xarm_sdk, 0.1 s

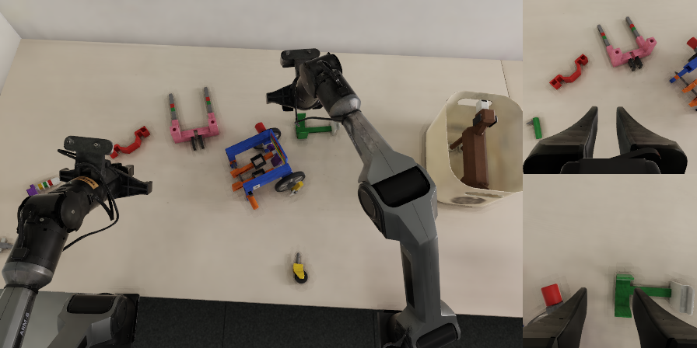R 485 -60 113, 30 10 -95, 17 -98 -5, 41. L 261 281 200, 62 -6 -78, -10 -99 0, 17. Camera -3 0 878, 37 2 -93, 6 -100 0
right.set_servo_cartesian([485.4, -59.9, 113.1, -176.9, -18.1, 9.0])
right.set_gripper_position(370)
left.set_servo_cartesian([260.7, 281.2, 199.8, 180.0, -38.7, -5.8])
left.set_gripper_position(154)

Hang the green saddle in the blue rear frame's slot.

right.set_servo_cartesian([487.9, -77.3, 78.5, -179.8, -14.7, 7.6])
right.set_gripper_position(377)
left.set_servo_cartesian([260.8, 281.2, 199.8, 180.0, -38.7, -5.7])
left.set_gripper_position(153)
